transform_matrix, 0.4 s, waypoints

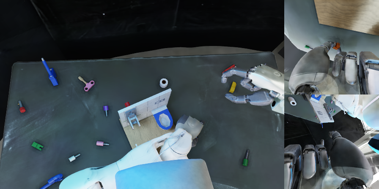R 425 -215 340, 4 78 -63, -97 -13 -21, 33, tips -43 -75 199, -39 -114 198, -20 -77 98, -1 -80 91, 17 -86 81. L 355 -182 23, -1 -25 -97, 96 -29 7, 13, tips -41 87 192, -42 109 193, -20 75 101, 1 78 94, 18 84 83. Camera 176 51 1037, 33 -2 -94, -6 -100 0
right matrix: 0.246 -0.969 0.036 0.425 -0.615 -0.127 0.778 -0.215 -0.749 -0.213 -0.627 0.340; gripper: 0.033; thumb: -0.043 -0.075 0.199; index: -0.039 -0.114 0.198; middle: -0.020 -0.077 0.098; ring: -0.001 -0.080 0.091; little: 0.017 -0.086 0.081
left matrix: 0.294 0.956 -0.007 0.355 0.924 -0.286 -0.253 -0.182 -0.243 0.068 -0.968 0.023; gripper: 0.013; thumb: -0.041 0.087 0.192; index: -0.042 0.109 0.193; middle: -0.020 0.075 0.101; ring: 0.001 0.078 0.094; little: 0.018 0.084 0.083

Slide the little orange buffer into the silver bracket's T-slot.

right gripper: 0.035; index: -0.039 -0.113 0.198
left matrix: 0.293 0.956 -0.006 0.355 0.925 -0.285 -0.253 -0.181 -0.243 0.068 -0.968 0.044; gripper: 0.000; ring: 0.000 0.078 0.094
